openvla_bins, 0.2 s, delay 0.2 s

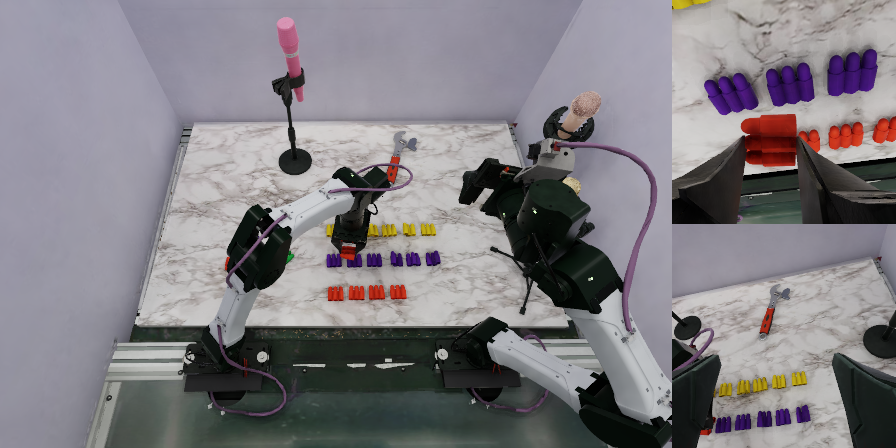R 288 -86 683, 3 -77 63, 98 14 13, 87. L 33 65 973, 2 45 89, 98 15 -10, 36. Camera 947, 0 -51 -86

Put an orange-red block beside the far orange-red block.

128 128 128 128 128 128 255 141 134 125 132 147 149 61
